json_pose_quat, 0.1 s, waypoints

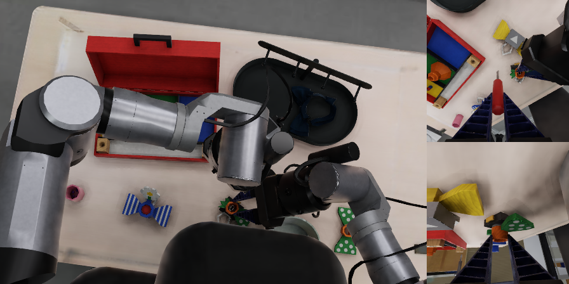R 217 -32 40, -17 59 -79, -96 -28 0, 26. L 276 7 161, -1 5 -100, -67 -74 -3, 18. Camera 137 10 1222, 18 2 -98, 14 -99 0
{"right": {"position": [0.217, -0.032, 0.040], "rotation": [0.195, -0.757, 0.567, 0.261], "gripper": 0.026}, "left": {"position": [0.276, 0.007, 0.161], "rotation": [0.020, -0.934, 0.358, 0.012], "gripper": 0.018}}

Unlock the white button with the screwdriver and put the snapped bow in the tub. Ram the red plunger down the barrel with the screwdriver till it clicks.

{"right": {"position": [0.218, -0.033, 0.040], "rotation": [0.197, -0.758, 0.564, 0.261], "gripper": 0.000}, "left": {"position": [0.266, 0.000, 0.163], "rotation": [0.018, -0.959, 0.283, 0.010], "gripper": 0.000}}
